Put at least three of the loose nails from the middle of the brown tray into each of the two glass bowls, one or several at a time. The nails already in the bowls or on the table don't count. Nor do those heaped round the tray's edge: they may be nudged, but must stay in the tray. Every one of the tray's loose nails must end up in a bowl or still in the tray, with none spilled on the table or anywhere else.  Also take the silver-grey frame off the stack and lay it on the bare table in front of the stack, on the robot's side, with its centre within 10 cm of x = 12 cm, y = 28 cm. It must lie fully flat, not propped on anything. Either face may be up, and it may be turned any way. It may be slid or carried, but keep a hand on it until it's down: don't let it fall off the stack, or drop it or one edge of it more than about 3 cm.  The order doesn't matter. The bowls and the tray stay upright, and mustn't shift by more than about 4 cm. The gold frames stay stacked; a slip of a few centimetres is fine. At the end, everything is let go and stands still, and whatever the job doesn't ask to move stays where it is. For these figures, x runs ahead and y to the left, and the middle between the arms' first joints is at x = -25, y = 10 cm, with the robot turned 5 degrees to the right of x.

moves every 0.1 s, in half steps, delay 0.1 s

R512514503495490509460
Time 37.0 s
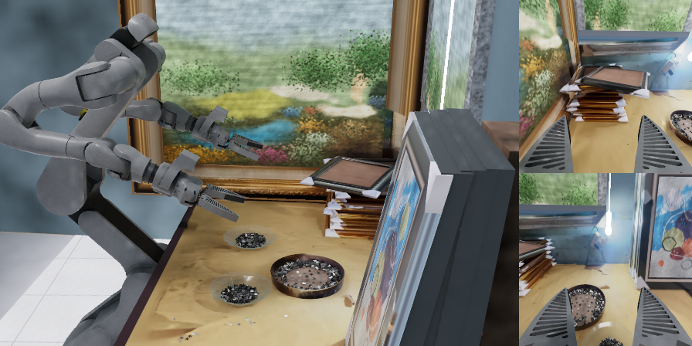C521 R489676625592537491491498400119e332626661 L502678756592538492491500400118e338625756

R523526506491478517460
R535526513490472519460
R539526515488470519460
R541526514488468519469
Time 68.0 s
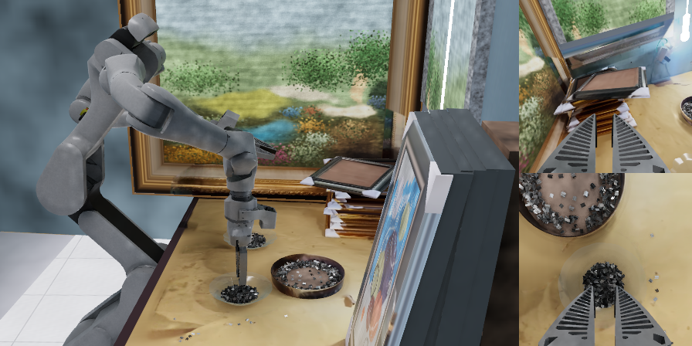C521 R489725620498600500518500402034e436603575 L515677750594534492481529406016e350640771

R522442498 L564494470535514491495
R514466499 L562496470535514491500
R510484499 L562494472535514491500
R504494500e506480501 L555496467535516491500
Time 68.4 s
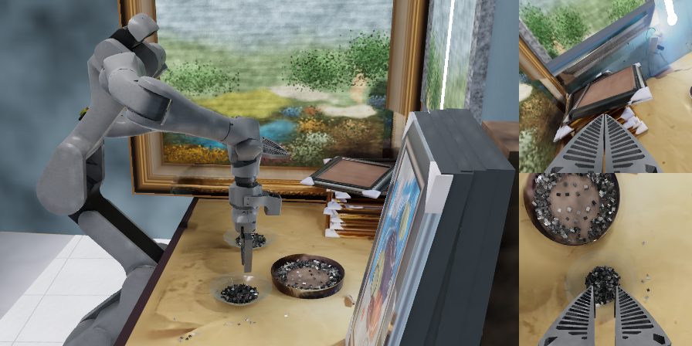C521 R492717620499600500518500402034e437600575 L527677744595530490475552418000e364652780

R502496500e508476501 L551496465535516489500
R514490503 L545502462533514489500
R512492503 L538504458533514491500
L532504457535512487500
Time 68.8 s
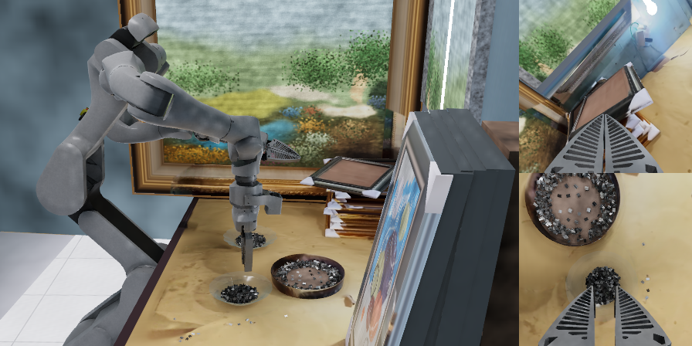C521 R492716620499600500519500402034e438597575 L536676736596527487471571436000e379658786

R494502501 L528506453535510483500
R496502500 L519510448532510481500
Re506482501 L513508443532510481500
Re504480502 L507512439532512481500
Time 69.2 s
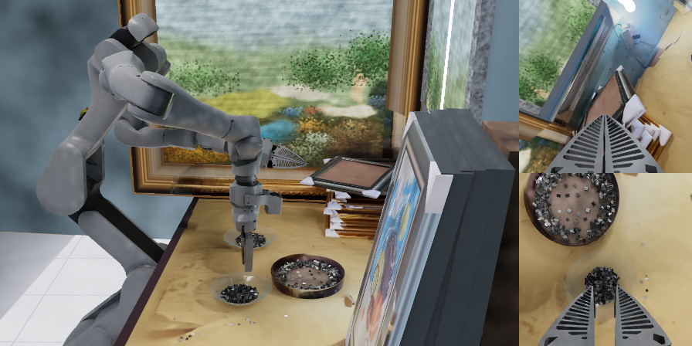C521 R491716620498600499519500402034e438597575 L540678726597519485476587457000e389662788

R510494499 L507512439533512483500
L504514437533510483500
L505512445531508483500e526516482
L505510469519504488500
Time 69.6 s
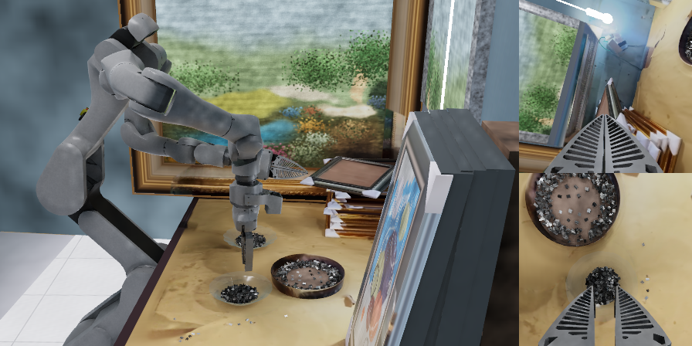C521 R492716620499600500519500402034e439595575 L540681713598511481485597480000e395664786

L502514476515506491500
L500518476517506490500
Re504486502 L500520478515506493500
Re504484502 L503514484512504495500
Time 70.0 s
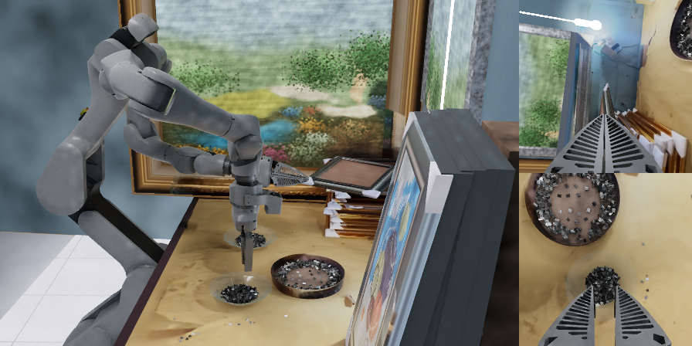C521 R492716620499600500519500402034e439595575 L540684708598507479491599492000e398666785

R508494499 L501512488510504495500
L501512492508502495500
L499512494506502497500
L500508496506502497500
